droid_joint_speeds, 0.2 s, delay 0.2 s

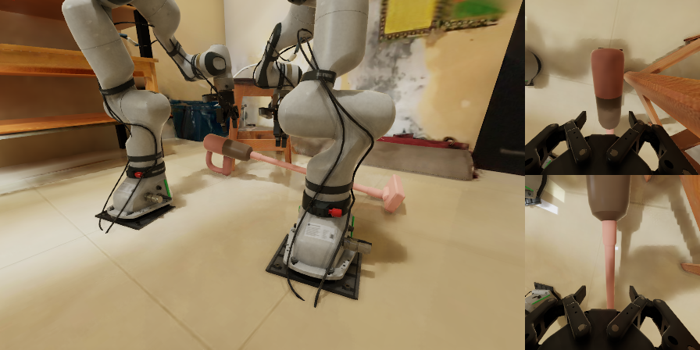R joints 16 10 17 -123 1 118 -62, 403 -47 168, -25 -8 -97, 97 4 -25, 89. L joints -4 -23 -11 -151 -12 131 -96, 387 201 231, 2 -9 -100, 100 -1 2, 89. Camera -586 -405 415, 86 39 -34, 41 -91 0

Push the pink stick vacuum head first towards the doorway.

[0.00, 0.00, 0.00, 0.00, 0.00, 0.00, 0.00, 0.00, 0.00, 0.05, 0.00, -0.03, 0.00, 0.08, 0.01, 0.00]
